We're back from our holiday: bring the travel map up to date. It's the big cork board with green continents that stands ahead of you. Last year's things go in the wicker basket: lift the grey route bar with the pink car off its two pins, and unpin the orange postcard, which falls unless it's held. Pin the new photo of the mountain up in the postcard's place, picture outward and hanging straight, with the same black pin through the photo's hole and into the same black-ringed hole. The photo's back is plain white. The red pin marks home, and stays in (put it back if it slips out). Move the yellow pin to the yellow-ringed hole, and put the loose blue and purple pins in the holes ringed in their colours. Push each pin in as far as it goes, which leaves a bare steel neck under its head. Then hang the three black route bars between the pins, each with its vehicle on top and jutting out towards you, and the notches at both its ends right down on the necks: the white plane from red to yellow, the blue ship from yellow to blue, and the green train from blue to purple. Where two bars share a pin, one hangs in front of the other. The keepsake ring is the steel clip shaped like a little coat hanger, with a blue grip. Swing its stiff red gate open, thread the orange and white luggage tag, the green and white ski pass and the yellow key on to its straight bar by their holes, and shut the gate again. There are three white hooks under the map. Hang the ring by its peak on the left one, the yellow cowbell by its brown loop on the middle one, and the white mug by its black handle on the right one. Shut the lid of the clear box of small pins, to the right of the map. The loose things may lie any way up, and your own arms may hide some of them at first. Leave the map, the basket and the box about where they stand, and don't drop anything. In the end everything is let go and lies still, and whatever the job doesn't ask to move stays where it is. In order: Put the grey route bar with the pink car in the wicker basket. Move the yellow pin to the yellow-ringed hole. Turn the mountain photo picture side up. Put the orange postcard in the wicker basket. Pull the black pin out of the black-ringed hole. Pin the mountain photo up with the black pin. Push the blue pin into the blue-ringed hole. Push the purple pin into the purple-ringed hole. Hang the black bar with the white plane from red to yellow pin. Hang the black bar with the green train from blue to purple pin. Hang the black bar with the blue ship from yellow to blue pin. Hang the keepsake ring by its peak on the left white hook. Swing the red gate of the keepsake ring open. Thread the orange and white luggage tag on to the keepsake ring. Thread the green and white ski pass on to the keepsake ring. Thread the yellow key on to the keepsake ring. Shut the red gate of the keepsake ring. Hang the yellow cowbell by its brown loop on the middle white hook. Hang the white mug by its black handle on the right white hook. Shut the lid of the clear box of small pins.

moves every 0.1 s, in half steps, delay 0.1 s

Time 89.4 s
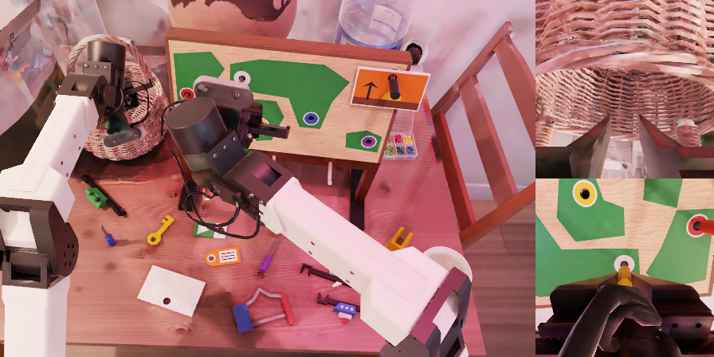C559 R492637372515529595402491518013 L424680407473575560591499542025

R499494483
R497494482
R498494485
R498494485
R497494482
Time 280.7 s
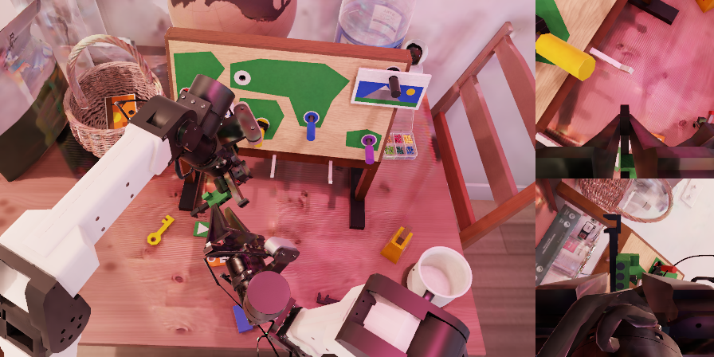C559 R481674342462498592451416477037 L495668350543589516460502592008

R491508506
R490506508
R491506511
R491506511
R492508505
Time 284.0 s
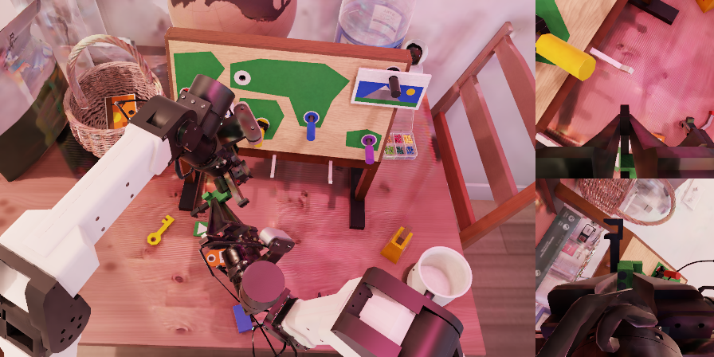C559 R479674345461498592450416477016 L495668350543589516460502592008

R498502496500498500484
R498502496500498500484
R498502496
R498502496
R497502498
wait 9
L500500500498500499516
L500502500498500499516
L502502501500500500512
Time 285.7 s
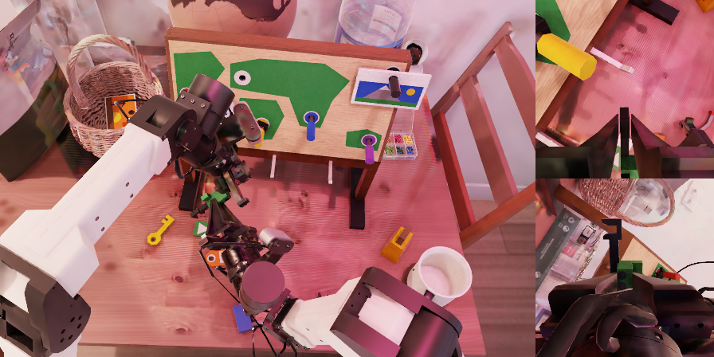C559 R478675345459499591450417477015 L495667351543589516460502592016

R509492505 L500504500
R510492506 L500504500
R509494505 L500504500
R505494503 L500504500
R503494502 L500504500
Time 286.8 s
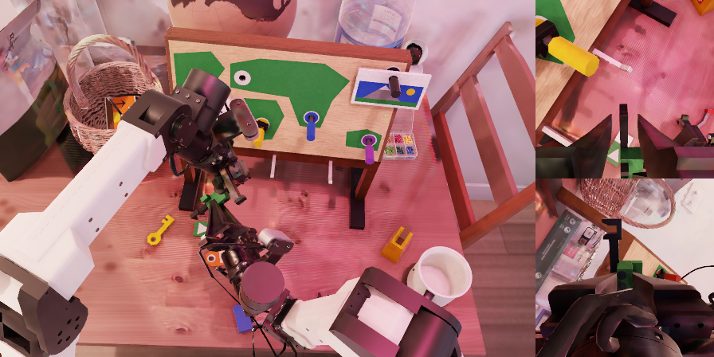C559 R479675345460499592450417477016 L493663350543589517460502592023

L482472491
L489482491
L494494494
hold
hold
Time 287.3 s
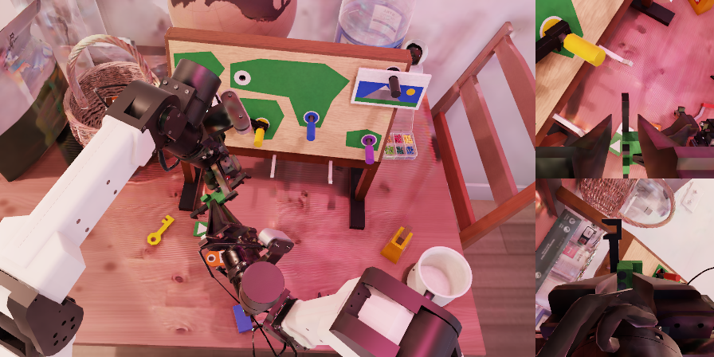C559 R479675345460499592450417477016 L491659349542589517460502591023

hold
hold
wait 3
R512492488496502507490 L484490488500500496500
R523484477492504514490 L469478474501500491500
R529476475488506521490 L457468462505500491500
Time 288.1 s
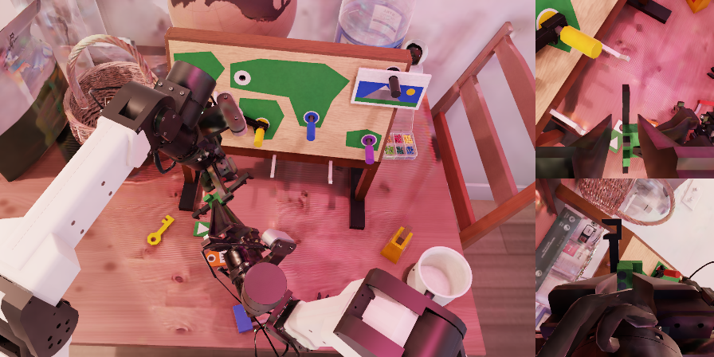C559 R481674344461499592452415478016 L488658347544589516460503592023

R531478479486508522490 L454472456507498492500
R530482485486508519490 L459478459508498495500
R530482490486510519490 L459484459509496496500
R531480495486510519490 L456492452510494499500
R531480495486512519490 L455492451511494502500
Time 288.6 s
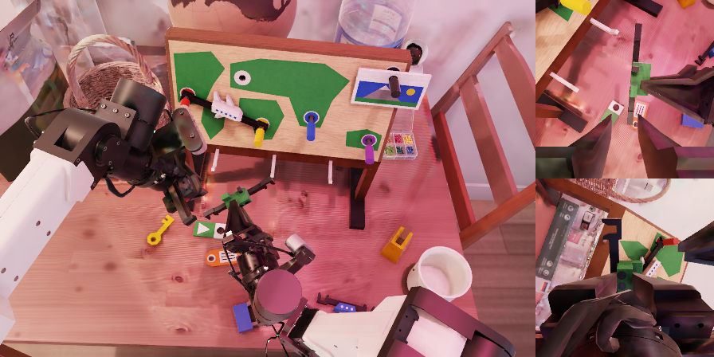C559 R488667341467500595464407488016 L478653337547586520458501591023

R535480500483512520490 L456502452512492503500
R538478502482514522490 L455514451511490505500
R536482503486514519490 L459516459511490505500
R542478507485518521490 L467528466510490503500
R552470511483520525490 L469542467506490501500
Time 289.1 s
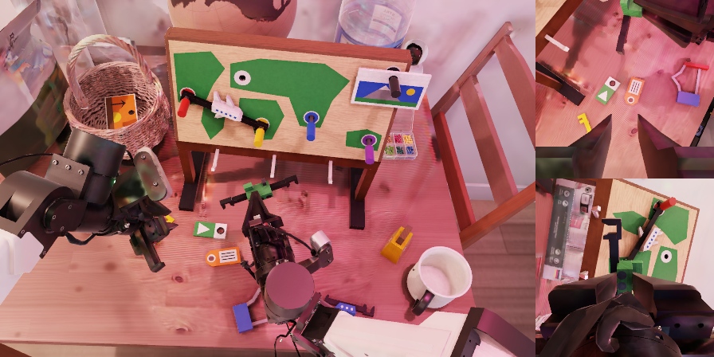C559 R497658341478506597482402502016 L467655322544585530454493588023

R562462514483524527490 L476544478504490498500
R564466513483526527490 L485540491505492496500
R540486508490516517490 L495522501504494498500
R540486511490516517490 L500504504
R550478514488518521490 L500496504
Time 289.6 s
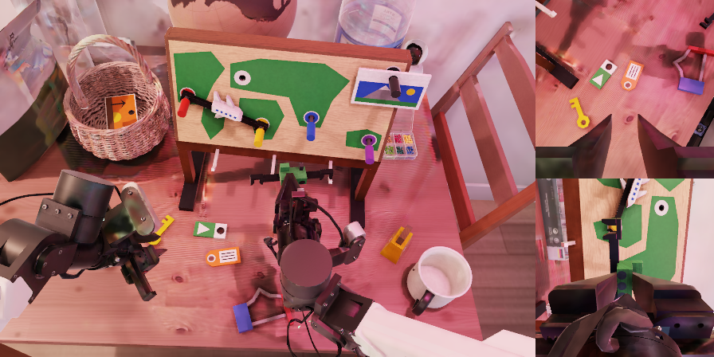C559 R510649344492512599501401512016 L463664317543584533450492586023

R544478513491516518490
R545484515491518518490
R553482521488518521490
R546480516491516518490
R543486522491514515490
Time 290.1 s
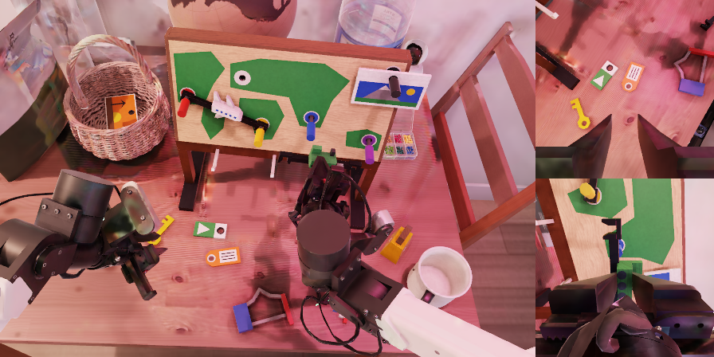C559 R521643349503518598519403518015 L463664317543584533449492586023

R546490532488514516490
R537492525490512513490
R525498524491506511490
R522502530490504508490
R518502525493504508490
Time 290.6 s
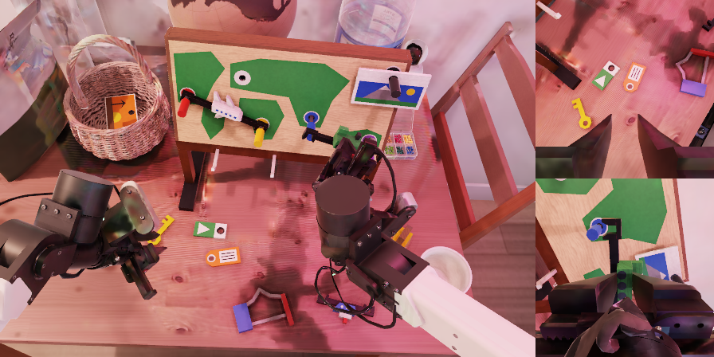C559 R532639356511525596532408521015 L463664318543584534449492585023

R508508521493502503490
R504508524
R504506516
R501506514
R499506518
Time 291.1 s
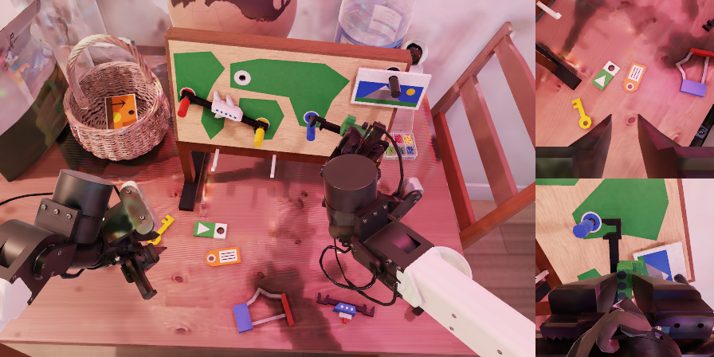C559 R534639361512529595535409523015 L463664318543584534449492585023

R500506519
R500504512
R498502511
R499502513
R500504516
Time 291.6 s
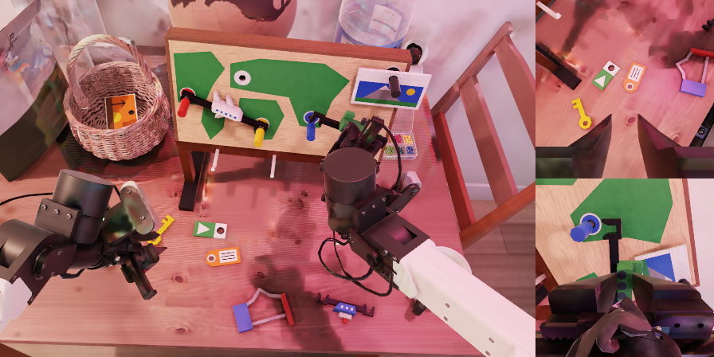C559 R535640364512529595535409523015 L463664318543584534449492585023

R501504514
R499502509
R500500504
hold
hold
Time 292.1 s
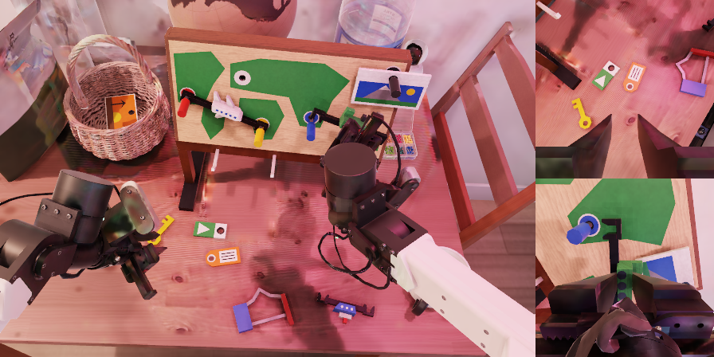C559 R535641366512529595535409523015 L463664318543584534449492585023

hold
R499506506
R498510511497500501490
R499508506
R499508506496498502490
R498512508
R498514511495500501490
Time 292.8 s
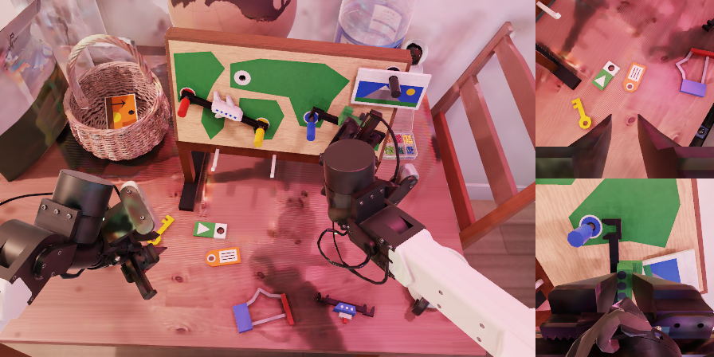C559 R535642368511530595535410525015 L463664318543584534449492585023

R498514511
R500510504
R499510506
R499510509
R498510508
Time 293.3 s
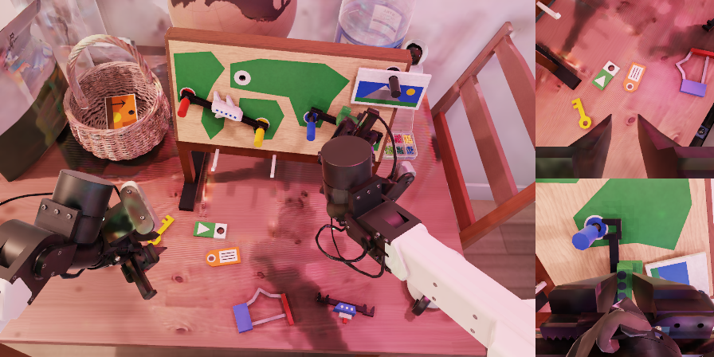C559 R534645370511532594535410527015 L463664318543584534449492585023

R499504509
R500504512
R501504514
R501506514
R499504509
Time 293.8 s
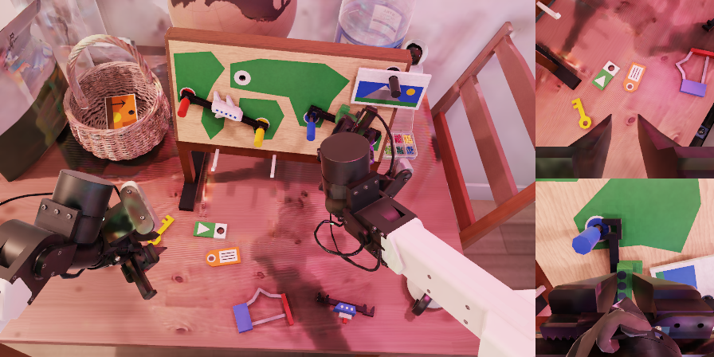C559 R534646372511532594535410527016 L463664318543584534449492585023

R500500500
hold
R500500500
hold
R499504497
R499506495499500502490
R497510493
R494512494
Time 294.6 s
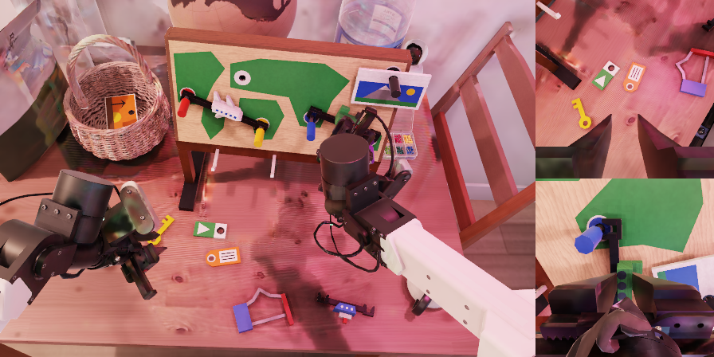C559 R534647372511532594535410527016 L463664318543584534449492585023

R494510494
R496510495
R498514496
R498512496
R495514497
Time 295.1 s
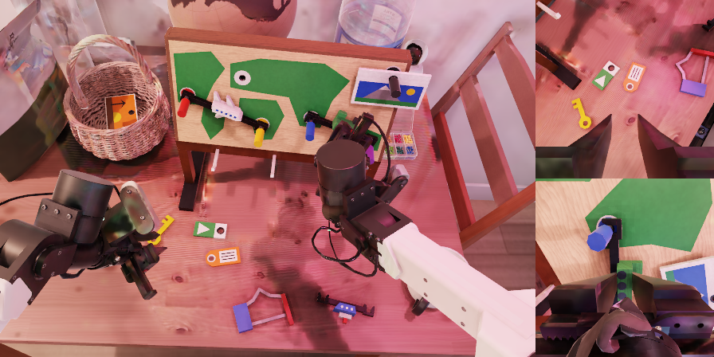C559 R534649371511533594536410527016 L463664318543584534449492585023

R493516496
R495512497
R497508498
R497508498
R497506498
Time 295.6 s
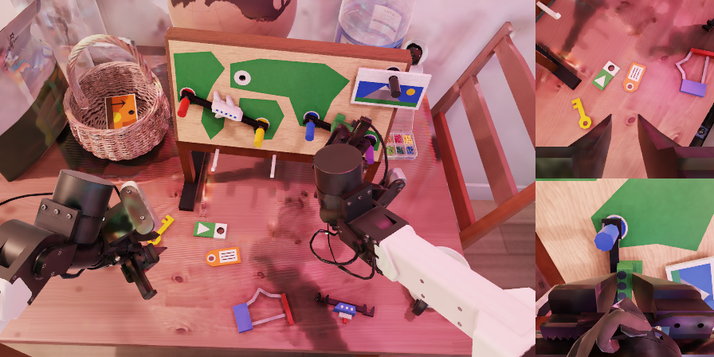C559 R533650370511532594536410526016 L463664318543584534449492585023

R497508498
R497508498
R497506498
R497506498
R497508498
R497508498
R497506498
R497506498
R497508498
R497508498
R497506498
R497508498
R497508498
R497506498
R497506498
R497508498
R497508498
R497506498
R497506498
R497508498
R497508498
R497508498
R497508498497500501514 L492510493505498499500
R497506498497500501512 L482520487511494497500
R497506498498500499509 L468528483518490494500
R498508499 L460534481524486491500
R497502482 L459536480527486491500
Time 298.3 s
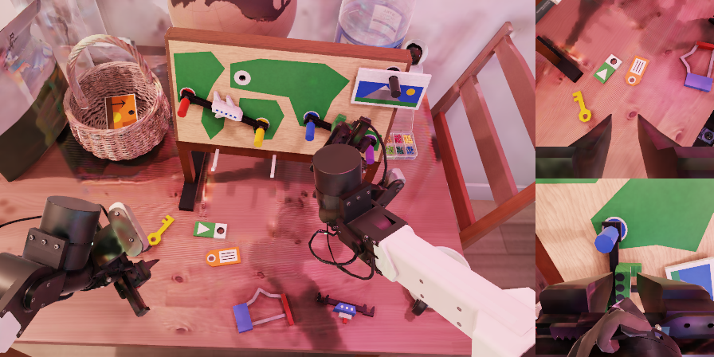C559 R533650370511532594537411526026 L459669313543580542445487582023

R495498462 L459534482529486492500
R497492451 L465530484526488492500
R499492452 L469524486523490493500
R501506444488500500500 L475518487519492493500
R503518437481498500500 L481514489515494495500
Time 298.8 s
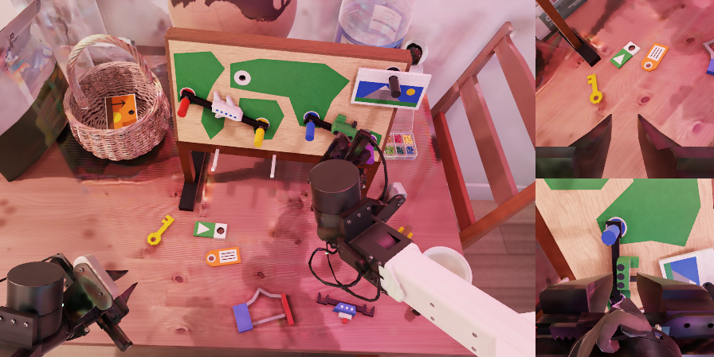C559 R531647362510532594537411526026 L450679308542568561435476572023

R509532431471496501500 L491506495509498496500
R511542427464494502500
R510536445471494501500 L501494503
R510540445468494502500 L502494501
R513544440462492505500 L502496501
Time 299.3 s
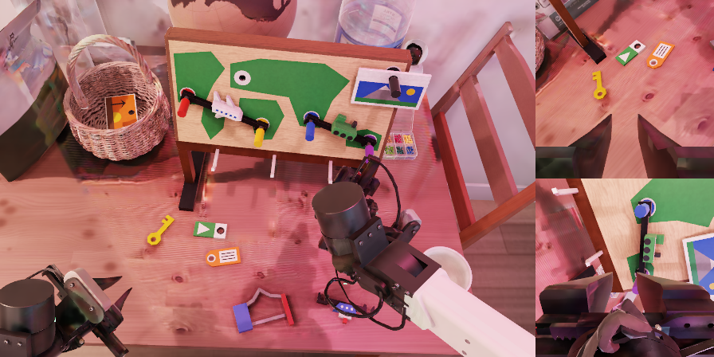C559 R532653348505550587537418544026 L448681307541564565433474569023

R515550432457492505506
R518552436455492505506 L502496501
R519556439455492505505 L502496501
R519556439455492505500 L502496501
R519556441456490504500
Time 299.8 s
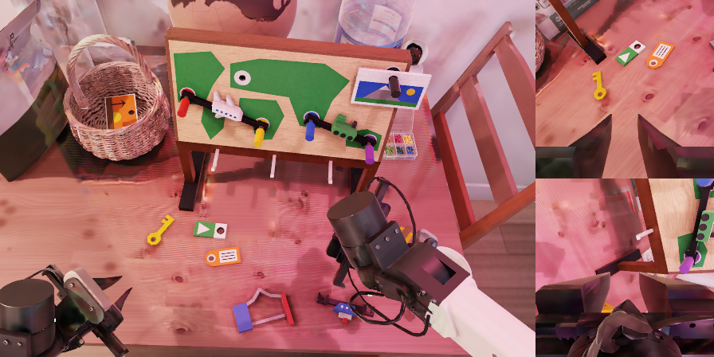C559 R535664334496574567536439570032 L448680307542564565433474569023

R519558441456490504500
R519562441456490504500
R519564441455490505500
R518566443455490505505
R515568444456490504505
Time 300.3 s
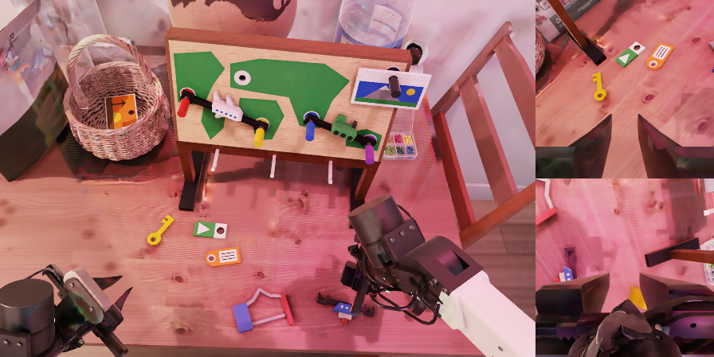C559 R539677322488591539533467588033 L448680307542564565433473570023

R514572446456490504500
R514566450460490504500
R509546461473492502500
R507538469480494502500
R507536474481496500500
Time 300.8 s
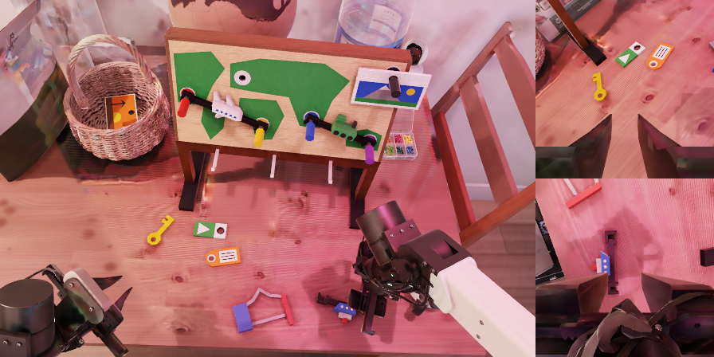C559 R540691313483598514528491596036 L448680307542563565433473570023

R506536475484498500500
R505528477486498501500
R506518483488500500500
R504516486491500499500
R504518486492500498500
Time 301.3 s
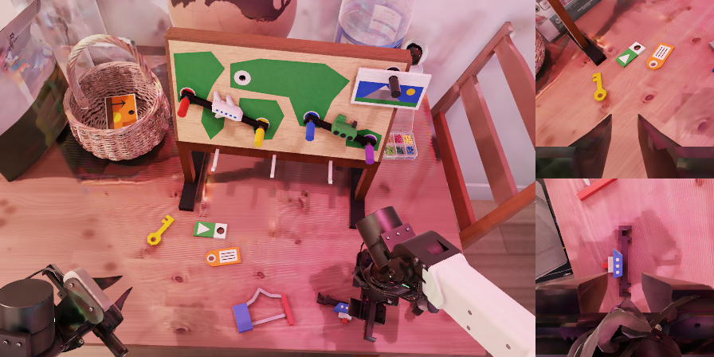C559 R541697310481598504525501597036 L448680307542563565433473569023

R505518484492500498500
R505518484492500498500
R504518486493500500500
R504516486493500500500
R505510489494500499500
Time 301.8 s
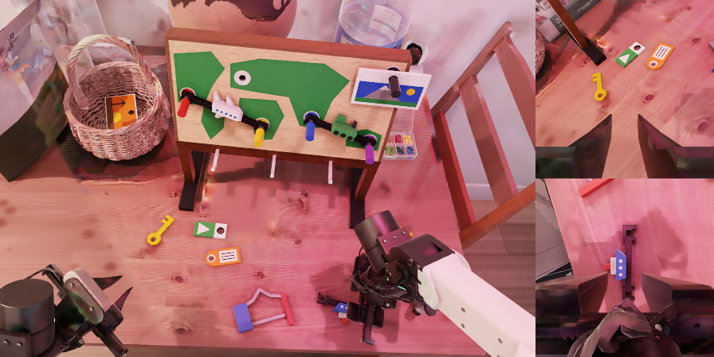C559 R541701309481598502525503597036 L448680307542563565433473569023

R505504489495500497500
R505504489
R505502489
R506502490
R506504490
R506504490
R506502490
R506502490
R506502490
R506502490
R506502490
R505502491
